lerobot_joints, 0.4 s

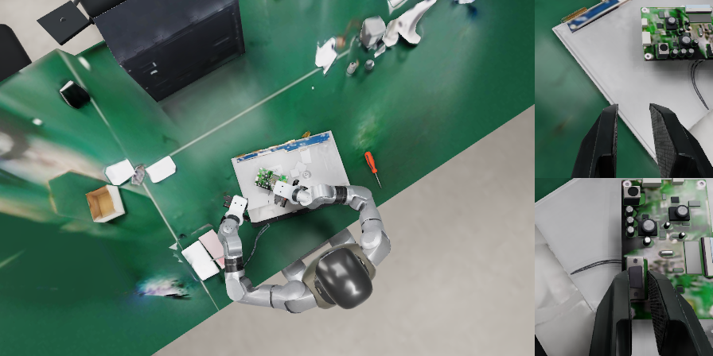R joints -49 -29 38 -9 75 61 -36, 314 1 57, 54 40 -74, 61 -79 1, 12. L joints -51 60 -37 5 -42 41 -38, 353 123 91, 42 -58 -70, -81 -59 -1, 21. Camera 269 75 1338, 8 -5 -100, -55 -84 0
{"right_j1.pos": -49.0, "right_j2.pos": -28.5, "right_j3.pos": 38.4, "right_j4.pos": -8.6, "right_j5.pos": 74.5, "right_j6.pos": 60.7, "right_j7.pos": -35.7, "right_grip.pos": 14, "left_j1.pos": -50.7, "left_j2.pos": 60.1, "left_j3.pos": -36.7, "left_j4.pos": 4.5, "left_j5.pos": -41.7, "left_j6.pos": 41.0, "left_j7.pos": -38.5, "left_grip.pos": 25}

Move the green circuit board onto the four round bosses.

{"right_j1.pos": -47.7, "right_j2.pos": -50.1, "right_j3.pos": 45.3, "right_j4.pos": -16.8, "right_j5.pos": 59.8, "right_j6.pos": 51.9, "right_j7.pos": 2.1, "right_grip.pos": 0, "left_j1.pos": -56.7, "left_j2.pos": 54.2, "left_j3.pos": -44.0, "left_j4.pos": 9.3, "left_j5.pos": -34.7, "left_j6.pos": 33.5, "left_j7.pos": -48.7, "left_grip.pos": 24}
